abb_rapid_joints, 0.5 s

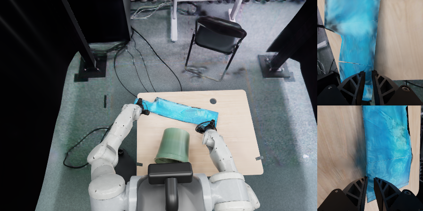R joints -101 -61 76 -94 -57 31 37, 386 -316 46, 53 -18 -83, 79 -25 56, 9. L joints 56 -69 -40 -57 49 6 -43, 540 140 46, 44 -14 -89, -84 28 -46, 9. Camera 21 32 1316, 39 -1 -92, -3 -100 0
T_ROB_R: MoveAbsJ [-100.9,-61.4,76.2,-93.7,-56.5,31.3,37.3], vmax, fine, tool0;
T_ROB_R: g_MoveTo 8.5;
T_ROB_L: MoveAbsJ [55.8,-69.5,-40.4,-56.6,49.0,6.5,-43.2], vmax, fine, tool0;
T_ROB_L: g_MoveTo 8.7;

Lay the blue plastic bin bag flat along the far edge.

T_ROB_R: MoveAbsJ [-101.0,-60.7,76.5,-95.0,-56.4,31.7,38.2], vmax, fine, tool0;
T_ROB_R: g_MoveTo 0.0;
T_ROB_L: MoveAbsJ [55.9,-68.8,-40.5,-58.6,48.8,7.3,-44.4], vmax, fine, tool0;
T_ROB_L: g_MoveTo 0.0;
